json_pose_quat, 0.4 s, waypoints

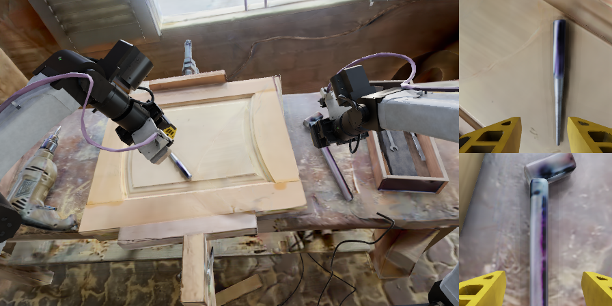R 426 -333 81, 50 8 -86, 17 -99 1, 56. L 376 75 186, 13 -32 -94, -51 79 -34, 34. Camera -47 -112 666, 61 6 -79, -4 -99 -11
{"right": {"position": [0.426, -0.333, 0.081], "rotation": [0.019, -0.962, -0.082, -0.260], "gripper": 0.056}, "left": {"position": [0.376, 0.075, 0.186], "rotation": [0.017, -0.275, 0.945, -0.175], "gripper": 0.034}}

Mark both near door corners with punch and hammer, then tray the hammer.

{"right": {"position": [0.442, -0.327, 0.047], "rotation": [0.017, -0.975, -0.078, -0.208]}, "left": {"position": [0.357, 0.064, 0.140], "rotation": [0.028, -0.298, 0.949, -0.094], "gripper": 0.033}}
